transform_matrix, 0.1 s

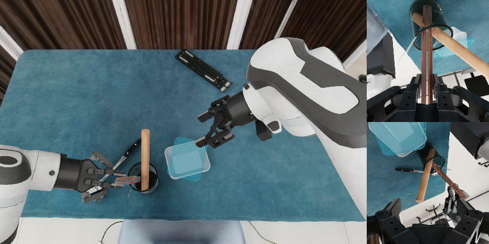R 449 -67 286, -14 74 -66, -91 16 38, 85. L 344 157 202, -1 -80 -60, 96 -17 21, 18. Camera 212 -21 868, 41 -1 -91, -2 -100 0
right matrix: -0.387 -0.911 -0.143 0.449 -0.652 0.161 0.741 -0.067 -0.652 0.380 -0.656 0.286; gripper: 0.085
left matrix: 0.272 0.962 -0.014 0.344 0.570 -0.173 -0.803 0.157 -0.775 0.211 -0.596 0.202; gripper: 0.018

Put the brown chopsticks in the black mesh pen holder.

right matrix: -0.387 -0.911 -0.143 0.449 -0.652 0.161 0.741 -0.068 -0.652 0.380 -0.656 0.286
left matrix: 0.279 0.960 -0.006 0.346 0.580 -0.173 -0.796 0.155 -0.765 0.219 -0.606 0.201; gripper: 0.006
